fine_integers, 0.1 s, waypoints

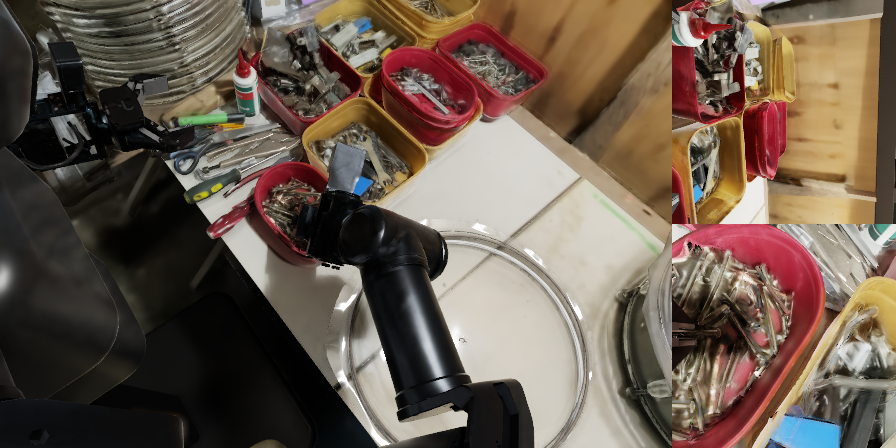R 327 15 50, 5 49 -87, 65 -67 -35, 5. L 261 231 222, 96 -12 -24, -12 -99 1, 107. Camera 167 -280 761, 26 34 -90, 80 -60 0
32731,1462,4996,-24980,-9130,-3021,544,26061,23090,22152,24036,-1312,18873,10660

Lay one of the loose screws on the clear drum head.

32643,1414,4915,-24982,-9139,-2996,0,26061,23090,22152,24036,-1312,18873,10660
